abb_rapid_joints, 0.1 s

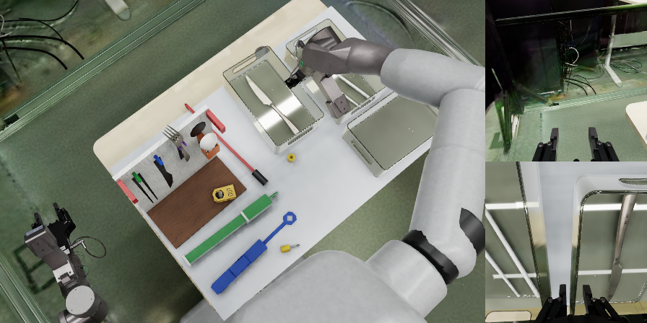R joints 66 61 -97 -66 -77 -44 12, 471 -453 69, 27 -2 -96, 9 100 0, 21. L joints -1 15 10 -78 -11 4 -2, 571 243 118, 95 -15 -28, -17 -99 -3, 39. Camera 109 34 1206, 23 -20 -95, -64 -77 0
T_ROB_R: MoveAbsJ [65.5,61.0,-96.6,-66.2,-77.4,-44.4,12.4], vmax, fine, tool0;
T_ROB_R: g_MoveTo 21.3;
T_ROB_L: MoveAbsJ [-1.1,14.5,10.0,-78.3,-11.4,4.0,-2.3], vmax, fine, tool0;
T_ROB_L: g_MoveTo 39.4;

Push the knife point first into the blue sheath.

T_ROB_R: MoveAbsJ [65.5,60.9,-96.6,-66.3,-77.3,-44.4,12.5], vmax, fine, tool0;
T_ROB_R: g_MoveTo 24.7;
T_ROB_L: MoveAbsJ [1.8,16.6,10.5,-81.3,-11.1,4.2,-4.5], vmax, fine, tool0;
T_ROB_L: g_MoveTo 20.0;
